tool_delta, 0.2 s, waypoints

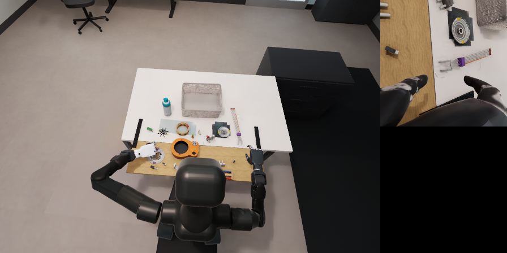R 394 1110 485, -27 72 64, 12 -63 76, 46, tips -17 88 169, -16 155 178, -33 104 137, -39 104 115, -53 104 115. L -241 1215 528, 8 94 34, 100 -8 -1, 48, tips 42 101 150, 42 172 146, 50 116 106, 63 116 91, 86 113 82. Camera 1286, 2 86 52, 100 -2 0

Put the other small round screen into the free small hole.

R500500500500500500505t500500500i500500500 L509499498508507485506t500500500i500500500
